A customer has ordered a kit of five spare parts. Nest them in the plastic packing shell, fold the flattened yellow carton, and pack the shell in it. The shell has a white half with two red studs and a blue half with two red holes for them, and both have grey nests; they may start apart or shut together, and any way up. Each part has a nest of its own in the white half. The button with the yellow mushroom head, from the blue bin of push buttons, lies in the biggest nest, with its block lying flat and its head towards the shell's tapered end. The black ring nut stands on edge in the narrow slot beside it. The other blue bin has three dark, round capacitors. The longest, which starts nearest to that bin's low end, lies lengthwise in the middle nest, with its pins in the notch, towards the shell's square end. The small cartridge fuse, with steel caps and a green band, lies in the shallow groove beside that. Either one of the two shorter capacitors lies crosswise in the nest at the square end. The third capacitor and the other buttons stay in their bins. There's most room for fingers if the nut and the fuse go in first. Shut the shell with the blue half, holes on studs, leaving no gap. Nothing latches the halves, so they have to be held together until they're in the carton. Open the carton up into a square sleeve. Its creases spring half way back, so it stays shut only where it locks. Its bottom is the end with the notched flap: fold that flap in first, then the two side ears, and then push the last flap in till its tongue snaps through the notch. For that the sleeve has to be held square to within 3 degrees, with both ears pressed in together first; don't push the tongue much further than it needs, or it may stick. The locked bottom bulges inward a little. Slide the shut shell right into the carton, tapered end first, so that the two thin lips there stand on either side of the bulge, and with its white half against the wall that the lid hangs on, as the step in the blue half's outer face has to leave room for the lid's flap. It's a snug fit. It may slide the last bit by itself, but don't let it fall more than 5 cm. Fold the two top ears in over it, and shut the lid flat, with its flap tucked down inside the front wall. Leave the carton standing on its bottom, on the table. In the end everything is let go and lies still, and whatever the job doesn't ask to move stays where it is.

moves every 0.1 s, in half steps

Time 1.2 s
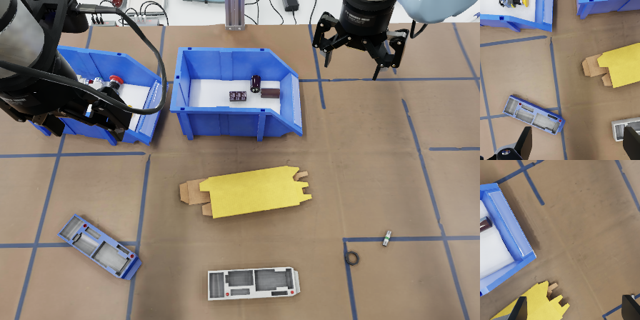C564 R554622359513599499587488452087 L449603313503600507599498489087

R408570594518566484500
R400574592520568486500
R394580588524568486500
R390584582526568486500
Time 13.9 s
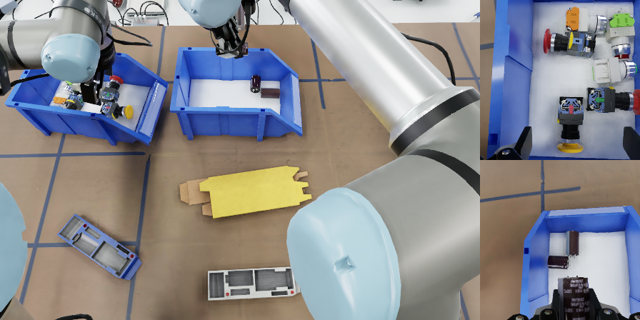C564 R503637389534593516500517401028 L418661378474596504514500599087

hold
hold
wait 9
R500504496
R494510486500506502490
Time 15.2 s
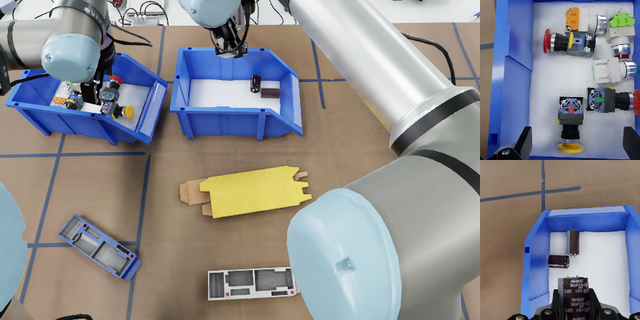C564 R502637389534593516500517401028 L418661378474596504514500599087

R486518470500512506490
R474526450500520510490
R464534428502530514490
R456546406500538518490
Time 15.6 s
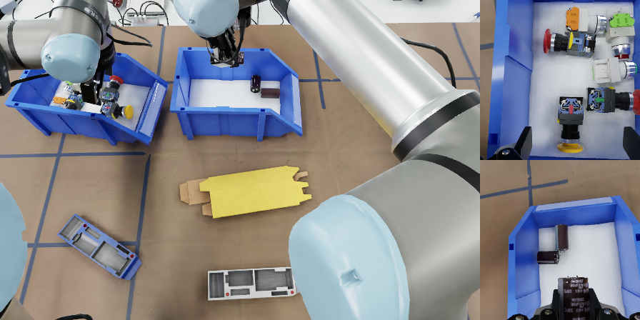C564 R500640383532594513492517402028 L418661378474596504514500599087

R450558382500548520490
R446566360498556522490
R446574338498562524490
R446580318496568524490
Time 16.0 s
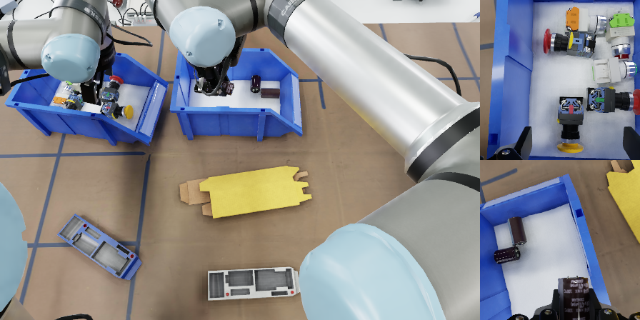C564 R493649368526596506469515406028 L418661378474596504514500599087

R449584300494574522490
R453586284490580520490
R461586270488582518490
R469586260486584514490
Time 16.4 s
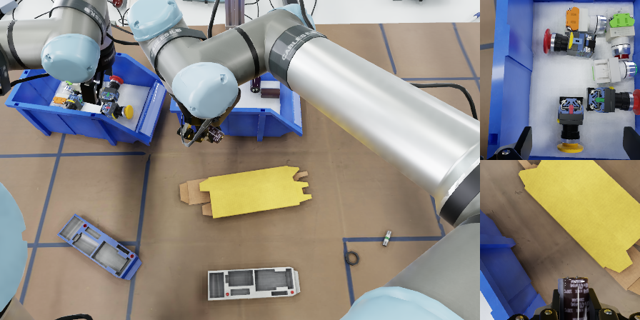C564 R488659342518598496440508420028 L418661378474596504514500599087

R479584254484586510490
R487580252482586508490
R497576252480584504490
R505570258480582500490
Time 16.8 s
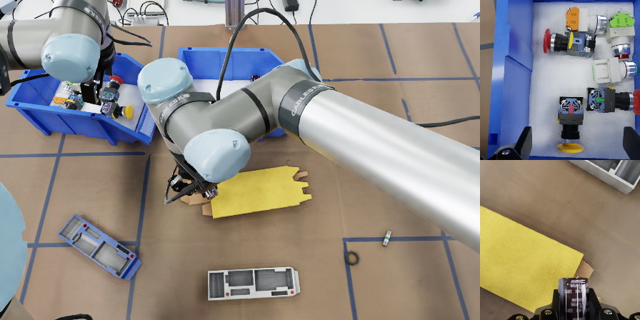C564 R486670313511598484416500446028 L418661378474596504514500599087

R511564268480576498490
R517556282480572496490
R521548300480564494490
R524542322482558494490
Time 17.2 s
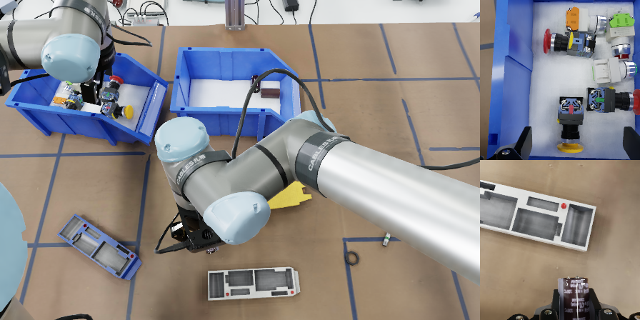C564 R487677286505596473403498474028 L418661378474596504514500599087

R524534348484548494490
R520526380488540494490
R516518414492528496490
R510510446494518496490
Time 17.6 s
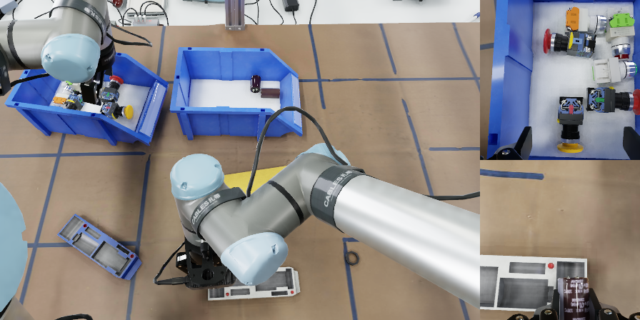C564 R490681270502594467400500492028 L418661378474596504514500599087

R506504468498510498490
R502500484
R500498492
hold
